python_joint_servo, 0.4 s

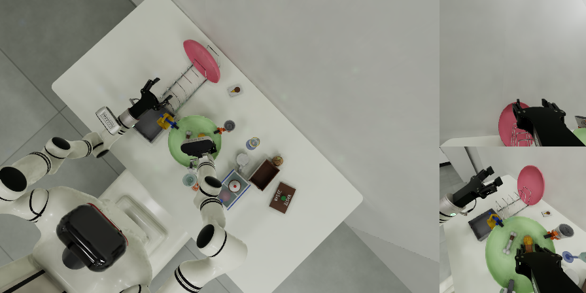R joints 97 87 -21 80 71 -3 -123, 410 -5 120, 30 38 -87, 80 -60 1, 37. L joints -20 -120 -17 -18 102 88 2, 447 217 212, 94 -17 29, -18 -98 1, 67. Camera 368 -105 1354, 6 4 -100, 68 -73 1
right.servo_j([1.689, 1.510, -0.360, 1.391, 1.243, -0.052, -2.148])
right.gripper.move(0.037)
left.servo_j([-0.350, -2.096, -0.292, -0.322, 1.777, 1.536, 0.028])
left.gripper.move(0.067)

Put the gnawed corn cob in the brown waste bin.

right.servo_j([1.670, 1.514, -0.347, 1.382, 1.193, -0.050, -2.116])
right.gripper.move(0.006)
